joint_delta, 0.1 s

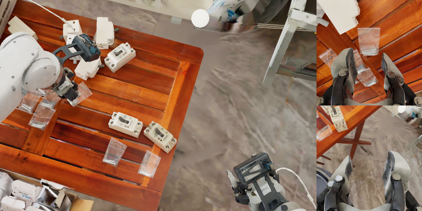R joints -42 -24 -2 -112 -30 11 7, 411 -114 118, 60 60 -53, 71 -71 0, 53. L joints 48 -51 -34 -63 33 -20 -59, 503 328 52, 20 -14 -97, -55 -83 1, 43. Camera 157 -1 1104, 33 10 -94, 29 -96 0

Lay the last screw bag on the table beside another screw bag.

R500500500500500500500501 L501485507526510494517500
